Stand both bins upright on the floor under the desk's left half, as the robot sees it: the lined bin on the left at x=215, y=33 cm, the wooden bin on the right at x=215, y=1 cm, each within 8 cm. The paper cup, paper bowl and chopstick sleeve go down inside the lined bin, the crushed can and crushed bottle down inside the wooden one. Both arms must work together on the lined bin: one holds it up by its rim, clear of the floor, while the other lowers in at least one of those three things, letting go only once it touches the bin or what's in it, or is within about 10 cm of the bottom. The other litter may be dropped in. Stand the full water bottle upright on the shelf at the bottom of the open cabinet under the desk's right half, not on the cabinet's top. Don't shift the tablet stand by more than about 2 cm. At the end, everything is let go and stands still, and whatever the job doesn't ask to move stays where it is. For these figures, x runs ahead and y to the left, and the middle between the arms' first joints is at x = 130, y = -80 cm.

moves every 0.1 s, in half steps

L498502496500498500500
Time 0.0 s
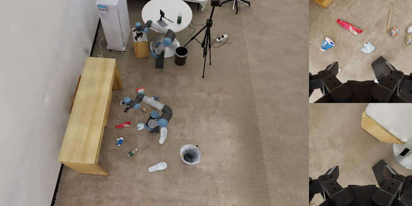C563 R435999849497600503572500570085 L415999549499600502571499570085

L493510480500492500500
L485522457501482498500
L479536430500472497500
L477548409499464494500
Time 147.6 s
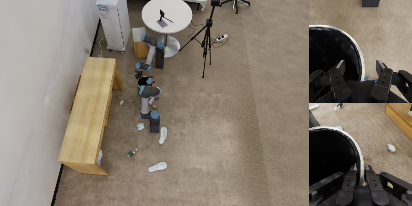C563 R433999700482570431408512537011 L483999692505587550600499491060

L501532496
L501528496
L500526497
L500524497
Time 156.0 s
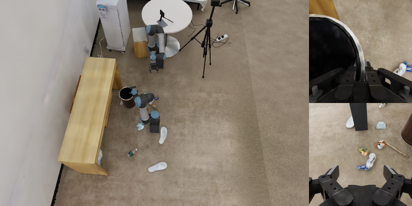C563 R493999717507570429401512503085 L416999642488587548596499527008

L408478331498474499492
L439486366500480497492
L467492414501488498492
L490502460
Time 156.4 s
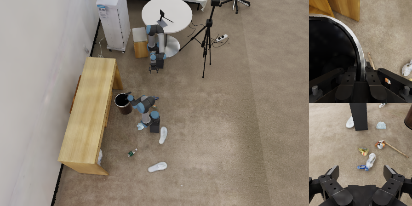C563 R493999717507570429401512503085 L405999620482587547592498538008

L503504490
L506504499
L506506499
L506506499
L506506499
L504506498
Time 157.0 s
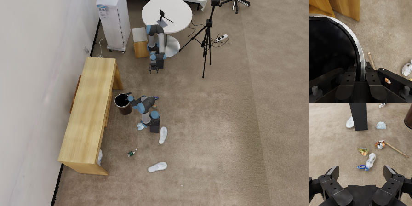C563 R493999717507570429401512503085 L405999619482587547592498539008

L503504500
hold
L493500490500498500492
L468492459500490503492
L435480413502480507492
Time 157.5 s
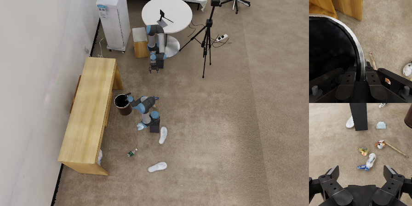C563 R493999717507570429401512503085 L402999615480586546591499542008

L409466364506470509492
L397456320506462512492
L401448286507456515492
L417444261504452518492
